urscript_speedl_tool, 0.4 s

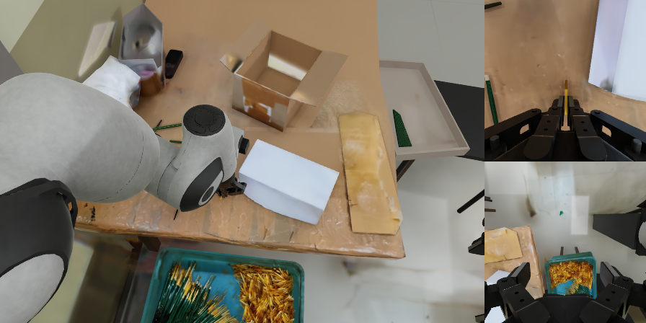R 318 494 105, 1 100 0, -21 0 -98, 85. L -49 795 389, 4 100 9, 93 0 -36, 4. Camera 816, 0 86 51, 100 0 0

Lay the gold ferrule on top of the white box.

speedl(in_tool([0.000, 0.000, 0.000, 0.00, 0.00, 0.00]), a=5) # right
rq_move(0) # right
speedl(in_tool([0.003, 0.001, -0.035, 0.00, 0.00, 0.00]), a=5) # left
rq_move(254) # left
